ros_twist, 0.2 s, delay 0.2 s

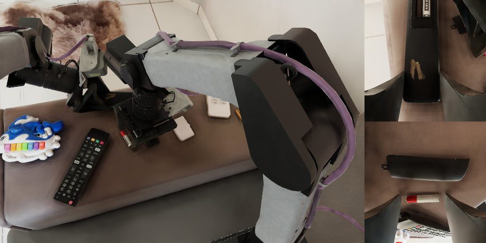R 313 -32 15, -2 4 -100, -97 -26 1, 58. L 421 5 19, -16 -86 -49, -98 18 0, 46. Camera 68 5 578, 39 -26 -88, -30 -94 15

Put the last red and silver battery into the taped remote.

right_twist: {linear: {x: -0.001, y: 0.003, z: 0.001}, angular: {x: 0.00, y: 0.02, z: -0.01}}
right_gripper: {position: 0.059}
left_twist: {linear: {x: 0.000, y: 0.000, z: 0.000}, angular: {x: 0.00, y: 0.00, z: 0.00}}
left_gripper: {position: 0.030}
